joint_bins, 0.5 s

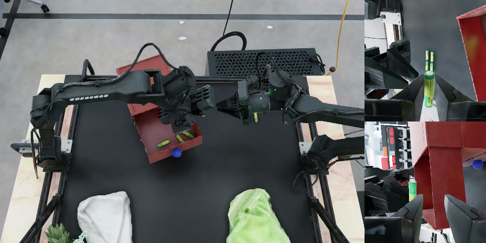R joints -31 65 32 16 -30 81, 111 -114 238, 1 97 -24, 0 -24 -97, 22. L joints 10 110 106 -44 2 98, 85 -53 256, 7 -67 -74, 1 74 -67, 9. Camera -309 -5 1037, 42 1 -91, 1 -100 -1

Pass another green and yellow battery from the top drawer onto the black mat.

132 130 126 141 132 133 74 128 128 127 131 129 128 0
